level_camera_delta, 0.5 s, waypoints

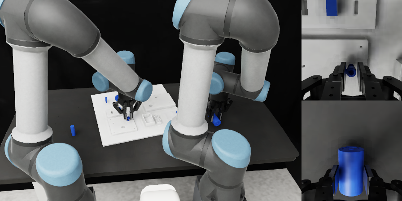R 290 785 992, 0 100 1, 96 0 29, 31. L -99 782 994, 0 100 0, 96 0 29, 16. Camera 824, 0 58 82, 100 0 0

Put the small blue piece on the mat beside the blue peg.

R499501498500500500513 L499501499500500500484
